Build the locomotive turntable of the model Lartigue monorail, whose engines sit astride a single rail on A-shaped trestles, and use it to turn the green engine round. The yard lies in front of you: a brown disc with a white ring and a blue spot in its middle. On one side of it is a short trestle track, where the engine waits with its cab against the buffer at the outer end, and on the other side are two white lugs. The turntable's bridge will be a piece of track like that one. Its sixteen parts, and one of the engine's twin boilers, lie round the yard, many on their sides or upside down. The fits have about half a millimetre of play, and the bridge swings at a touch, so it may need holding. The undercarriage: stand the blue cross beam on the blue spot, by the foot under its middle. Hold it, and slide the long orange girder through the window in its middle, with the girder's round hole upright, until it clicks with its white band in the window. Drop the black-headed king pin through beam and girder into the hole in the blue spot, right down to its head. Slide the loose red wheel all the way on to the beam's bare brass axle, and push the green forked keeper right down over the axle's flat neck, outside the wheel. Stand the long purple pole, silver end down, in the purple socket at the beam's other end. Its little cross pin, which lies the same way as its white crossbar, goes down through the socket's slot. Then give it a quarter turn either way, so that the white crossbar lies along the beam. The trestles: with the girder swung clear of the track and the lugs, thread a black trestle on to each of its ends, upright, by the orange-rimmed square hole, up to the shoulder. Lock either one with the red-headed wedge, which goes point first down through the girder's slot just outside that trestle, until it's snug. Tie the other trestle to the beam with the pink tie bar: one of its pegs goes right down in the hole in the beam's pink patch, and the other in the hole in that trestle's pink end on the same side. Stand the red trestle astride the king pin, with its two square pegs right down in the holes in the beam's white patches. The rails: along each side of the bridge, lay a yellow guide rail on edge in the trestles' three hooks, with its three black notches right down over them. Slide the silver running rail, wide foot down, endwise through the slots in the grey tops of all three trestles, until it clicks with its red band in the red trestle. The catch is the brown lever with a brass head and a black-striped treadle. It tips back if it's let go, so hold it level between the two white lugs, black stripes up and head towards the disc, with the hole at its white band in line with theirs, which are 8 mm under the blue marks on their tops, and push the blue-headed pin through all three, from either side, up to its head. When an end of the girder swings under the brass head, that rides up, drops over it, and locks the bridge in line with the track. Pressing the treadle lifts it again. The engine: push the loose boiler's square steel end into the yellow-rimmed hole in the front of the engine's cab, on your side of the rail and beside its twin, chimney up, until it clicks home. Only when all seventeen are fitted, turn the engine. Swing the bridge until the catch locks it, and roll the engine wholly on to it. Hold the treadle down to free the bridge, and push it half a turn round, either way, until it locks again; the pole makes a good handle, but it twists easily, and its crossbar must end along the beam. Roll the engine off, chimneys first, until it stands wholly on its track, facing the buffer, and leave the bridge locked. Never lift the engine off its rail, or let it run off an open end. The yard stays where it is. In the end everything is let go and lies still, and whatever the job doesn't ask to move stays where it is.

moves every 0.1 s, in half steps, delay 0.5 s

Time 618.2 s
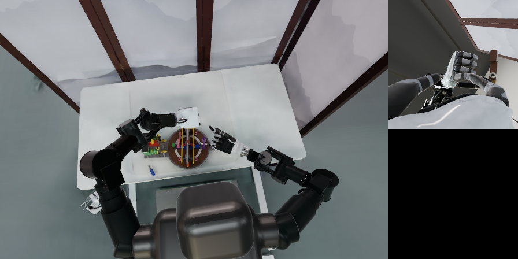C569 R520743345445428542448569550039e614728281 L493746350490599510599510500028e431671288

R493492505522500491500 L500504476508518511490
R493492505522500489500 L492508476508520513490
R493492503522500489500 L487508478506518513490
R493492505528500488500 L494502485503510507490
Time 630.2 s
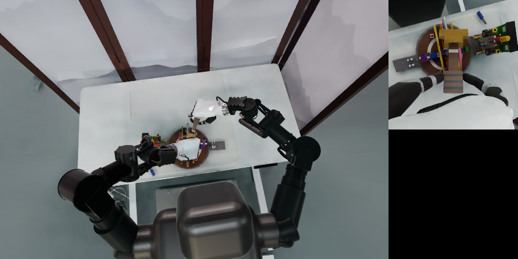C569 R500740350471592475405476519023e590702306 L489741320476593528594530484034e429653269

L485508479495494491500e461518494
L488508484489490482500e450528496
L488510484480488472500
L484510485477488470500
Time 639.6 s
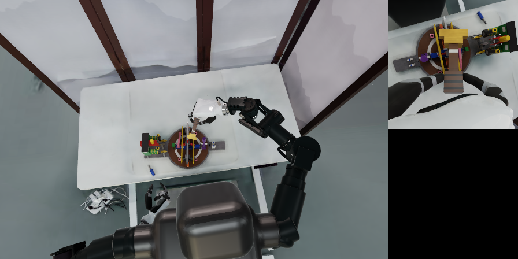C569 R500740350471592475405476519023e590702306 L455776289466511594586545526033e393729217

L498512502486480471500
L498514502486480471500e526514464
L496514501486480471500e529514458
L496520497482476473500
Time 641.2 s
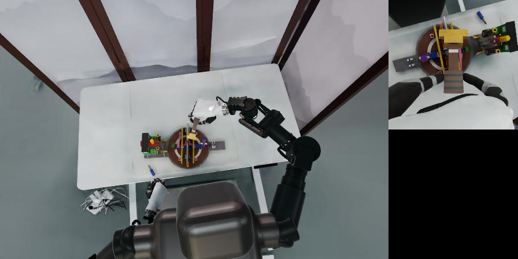C569 R500740350471592475405476519023e590702306 L447796297456569558582505557033e407742204

L496514512e526516490
L499518504
L497516506
L496514510498502500500
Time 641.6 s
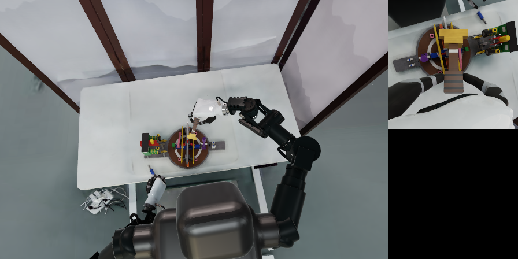C569 R500740350471592475405476519023e590702306 L446803302458570558584506553033e410746206

L496512510e517512497
L497510508e522512491
L502510498
L500506498
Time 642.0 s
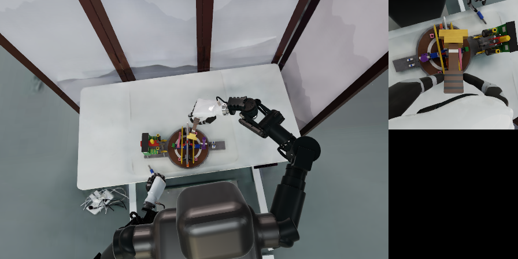C569 R500740350471592475405476519023e590702306 L446806304459570558585506553033e413749206

hold
hold
hold
hold
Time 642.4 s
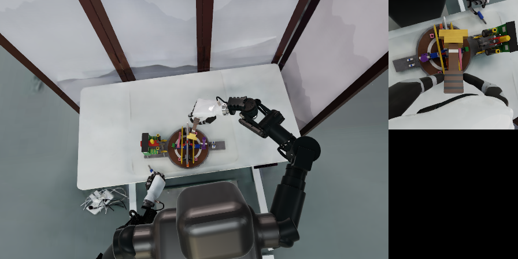C569 R500740350471592475405476519023e590702306 L445808306459570558585506552033e415751206

L500506502
L497510504
L497510508
L496510510
L497508508e516510499
L497506508e519510495
L502506502500500500488
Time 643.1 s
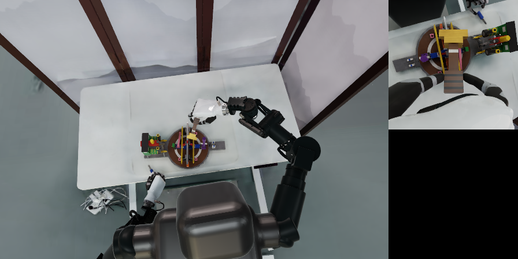C569 R500740350471592475405476519023e590702306 L445809305459571558585506552033e416751206

L501504504500500500488
L499502504500500500488
L499500506500500500492
L499500504500500500487
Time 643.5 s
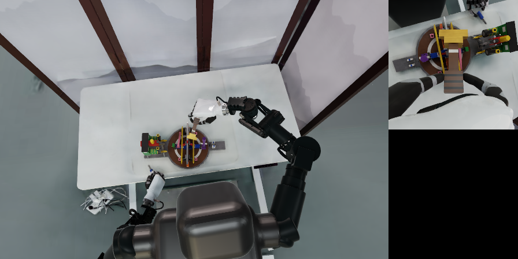C569 R500740350471592475405476519023e590702306 L444811307459570558585506552033e417752207

L500498502500500500489e511504496
L500498502500500500491e511504496
L504500499500500498491
L502500500500500498491
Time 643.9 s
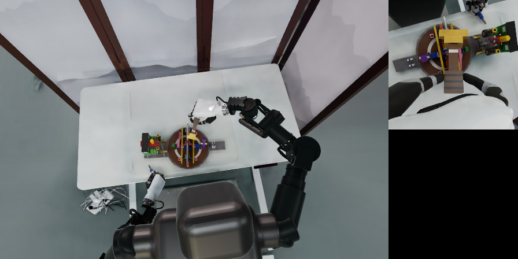C569 R500740350471592475405476519023e590702306 L444812307459570558585507552015e419753207

L498496502
L498492502
L500484500
L498482500
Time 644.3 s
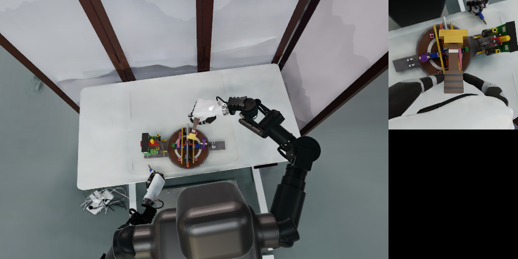C569 R500740350471592475405476519023e590702306 L444812308459570558585507552014e420754206

L498488500
L498496498
hold
hold
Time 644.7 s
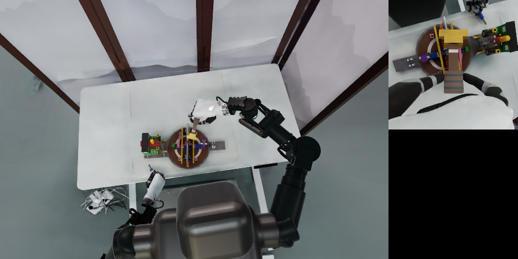C569 R500740350471592475405476519023e590702306 L444810308460571558585506552014e420753206

hold
hold
hold
hold
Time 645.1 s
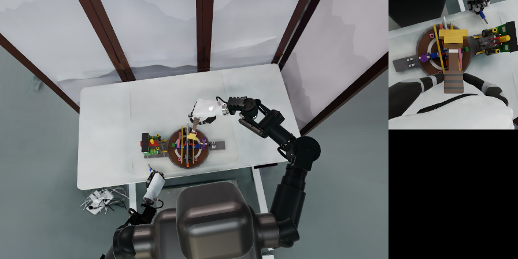C569 R500740350471592475405476519023e590702306 L444808308460571558585506552014e419753205

hold
R508492501496502499490 L501494504
R516482503494504501490 L501486508
R521476506494506501490 L498482510
R523478506494506501490 L498482510
R517480505496504501490 L499486508e511504496
R517482505494504499490 L499492506e515506494
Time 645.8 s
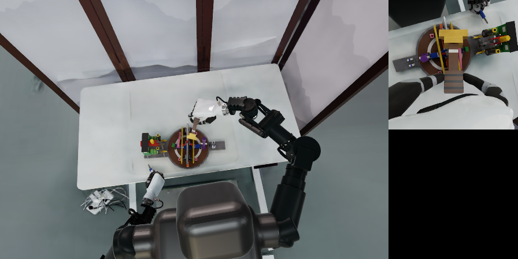C569 R501740350471592474405476519023e590702305 L444808308459571558585506552014e419753205

R520480503492506501490
R521476506492508501490
R525478506492508501490
R523478506492506501490
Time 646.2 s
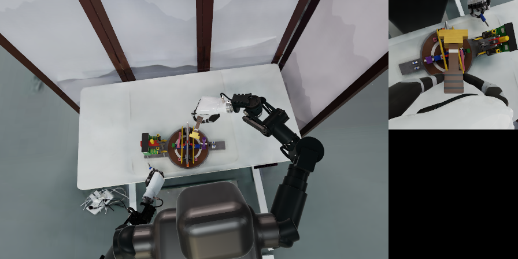C569 R504736350470591471406476523023e592700305 L444805309459571558585506552014e419752205

R523480506492506501490
R519480505494506501490
R521480506492506501490 Le515504494
R524480504490508500490 Le515504492
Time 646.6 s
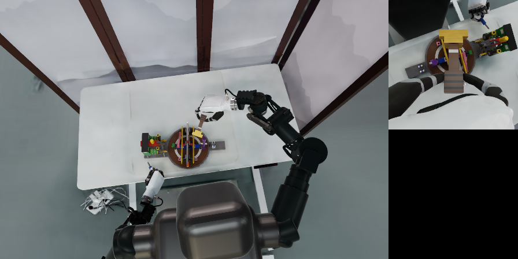C569 R508732350469589467407478528023e593699304 L444805310459571558585506552014e420753204

R524480504492508501490
R525480506492508501490
R525480506490510500490
R522482504492508501490
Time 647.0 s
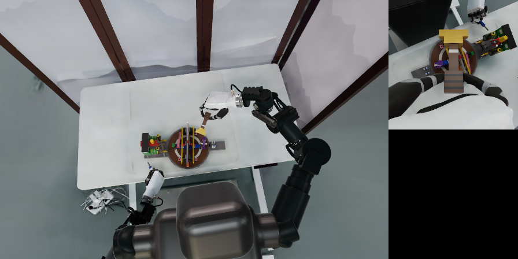C569 R512729351467587463408480533023e595697303 L444804310459570558585506552014e421753204

R521484506492510499490
R525484506488512500490
R528482504488514500490
R528484504488514500490 Le513504496
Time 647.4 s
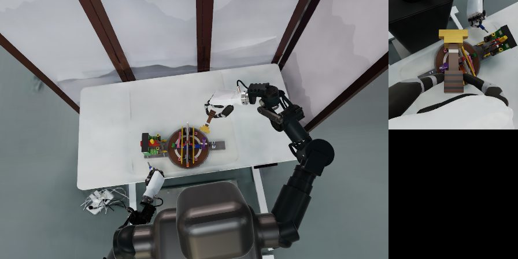C569 R517725352465584458410482540023e596695302 L444805310460571558585506552014e422753204

R528486503488514500490 Le513504494
R528486504486516500490e512476488
R530486505486518498490e510470485
R521482506494512499490
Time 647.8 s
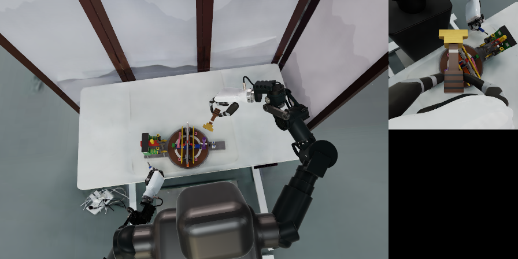C569 R521722352462580454413486548023e598694301 L444805310459571558585506552014e423754203

R522488504492512499490
R526494502484518497490
R530494503486518498490e511474484
R530496501486518498490e511470482
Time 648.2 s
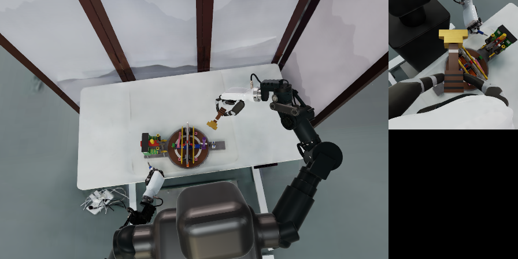C569 R526720353457575450419492558023e600692299 L444805310460571558585506552014e424754203

R528486503488522498490
R526494500488518498490
R526504500488518496490
R526508500487522496490
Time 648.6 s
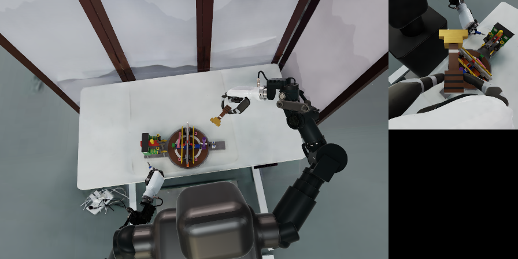C569 R531718353452571448426499567023e602689297 L444805310459571558585506552014e424754203

R526508500488520496490e507476483
R522512500490516496490e507478483
R516508501494516497490
R518516499493518495490
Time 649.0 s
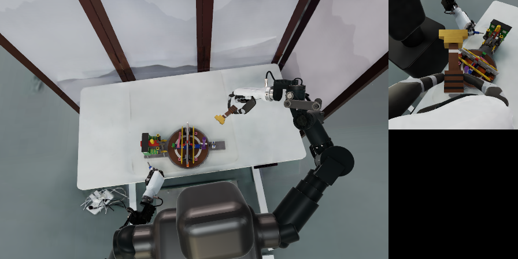C569 R536718353446566448436508577023e604684293 L444805310459571558585506552014e424754203

R517516497492514497490
R511516498496510497490
R509524497498510498490
R507528495498512498490
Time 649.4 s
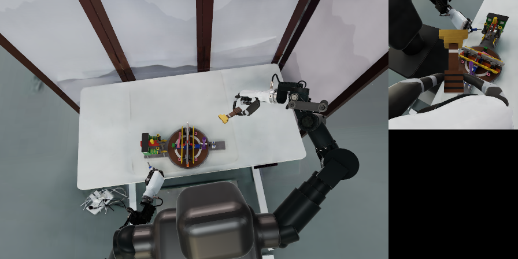C569 R541721353441563450448517584023e606681290 L444805310459571558585506552013e424754203

R509530495498512498490
R509532495497510495490
R509532495497510495490
R507524497498508498490
